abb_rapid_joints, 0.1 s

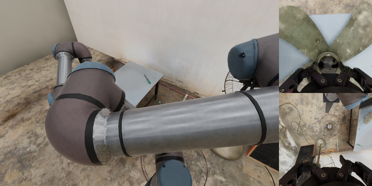R joints 46 -126 111 -93 -71 -41, 368 -360 1234, 45 1 -89, 0 100 1, 88. L joints 151 -12 136 -214 -89 54, 23 629 495, 0 0 -100, -15 99 0, 87. Camera -160 -294 1580, 48 50 -72, 72 -70 0
T_ROB_R: MoveAbsJ [45.6,-126.4,111.2,-93.4,-71.3,-40.7], vmax, fine, tool0;
T_ROB_R: g_MoveTo 87.6;
T_ROB_L: MoveAbsJ [151.2,-12.3,136.3,-213.9,-89.5,53.5], vmax, fine, tool0;
T_ROB_L: g_MoveTo 86.6;

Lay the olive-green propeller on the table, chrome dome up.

T_ROB_L: MoveAbsJ [151.1,-10.6,135.0,-214.3,-89.5,53.4], vmax, fine, tool0;
T_ROB_L: g_MoveTo 47.2;
